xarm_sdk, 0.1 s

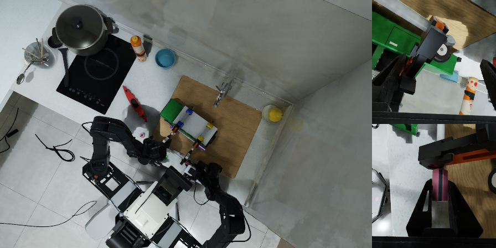R 266 3 52, 4 79 -61, 98 10 19, 18. L 268 188 84, 65 10 -76, -48 82 -30, 93. Camera 237 8 1458, 12 10 -99, 65 -76 1
right.set_servo_cartesian([265.8, 3.1, 52.1, 163.0, -50.5, 108.9])
right.set_gripper_position(161)
left.set_servo_cartesian([268.1, 188.3, 83.7, -158.1, 35.5, -136.8])
left.set_gripper_position(850)

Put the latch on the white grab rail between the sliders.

right.set_servo_cartesian([267.0, 3.0, 56.5, 162.9, -49.0, 109.6])
right.set_gripper_position(0)
left.set_gripper_position(849)
